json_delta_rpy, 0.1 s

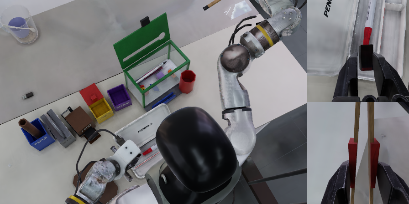R 365 -411 359, 84 -34 -43, -52 -25 -82, 28. L 147 76 56, 16 -64 -75, -97 -24 0, 16. Camera -51 124 968, 34 -19 -92, -49 -87 0

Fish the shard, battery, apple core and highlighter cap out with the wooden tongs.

{"right": {"position": {"x": 9.2, "y": 7.6, "z": -0.3}, "rotation": {"roll": -3.5, "pitch": 0.5, "yaw": 1.8}, "grip": 0.30}, "left": {"grip": 0.00}}
